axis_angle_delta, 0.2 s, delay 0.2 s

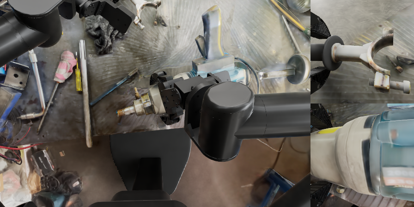R 294 -62 48, -8 30 -95, -96 -26 -1, 94. L 645 39 42, 49 -34 -80, -60 54 -59, 55. Camera 303 -56 716, -3 1 -100, -3 -100 -1

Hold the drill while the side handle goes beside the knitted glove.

right position: 0.0 0.0 0.0; rotation: -0.22 0.27 0.94 0.1; gripper: 7.0
left position: 0.3 0.0 -0.9; rotation: -0.38 -0.83 0.42 0.5; gripper: 2.5
